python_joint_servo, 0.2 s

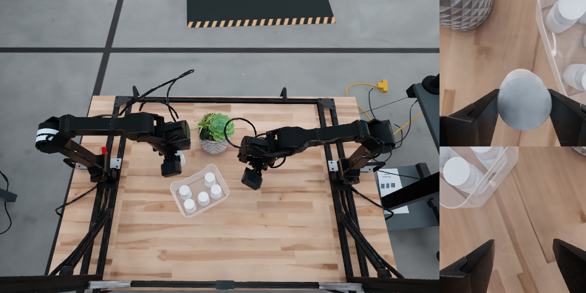R joints 1 97 76 -50 -1 24, -9 -85 138, -2 36 -93, 92 -36 -16, 47. L joints 9 84 69 -62 0 -3, 33 172 159, 5 -25 -97, -98 -17 -1, 37. Camera -339 25 1046, 42 -1 -91, 1 -100 1
right.servo_j([0.019, 1.701, 1.334, -0.874, -0.021, 0.411])
right.gripper.move(0.047)
left.servo_j([0.151, 1.469, 1.197, -1.078, 0.005, -0.054])
left.gripper.move(0.037)

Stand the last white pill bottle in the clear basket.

right.gripper.move(0.046)
left.servo_j([0.114, 1.501, 1.230, -1.077, 0.010, -0.040])
left.gripper.move(0.026)
